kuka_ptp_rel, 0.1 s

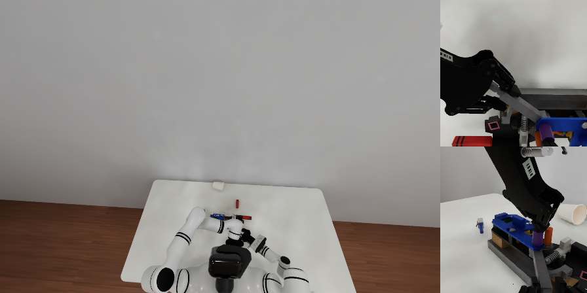R joints -13 111 -117 -69 127 36 -126, 307 -88 70, 61 68 -41, 74 -67 0, 25. L joints -92 -114 156 72 -52 -74 77, 357 -34 120, 51 -3 -86, 7 100 0, 2. Camera -51 22 1338, 66 3 -75, 4 -100 0

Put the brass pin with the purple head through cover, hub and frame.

R: PTP_REL {A1 -0.36, A2 -0.74, A3 -0.71, A4 -1.84, A5 -0.51, A6 -0.93, A7 1.51}
R: GRIP(25.6)
L: GRIP(2.4)
